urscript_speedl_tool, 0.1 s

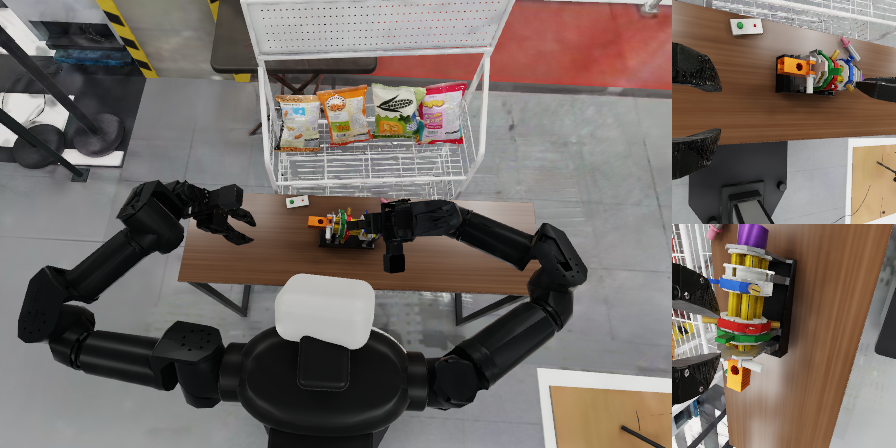R 51 1118 409, -43 86 27, -90 -38 -22, 37. L -236 1045 365, 47 88 -3, -5 -1 -100, 38. Camera 1327, -1 94 35, 100 1 0

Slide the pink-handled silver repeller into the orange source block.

speedl(in_tool([-0.051, -0.145, -0.018, 0.10, 0.08, -0.44]), a=5) # right
rq_move(158) # right
speedl(in_tool([-0.058, 0.080, -0.032, 0.00, 0.00, 0.00]), a=5) # left
rq_move(157) # left
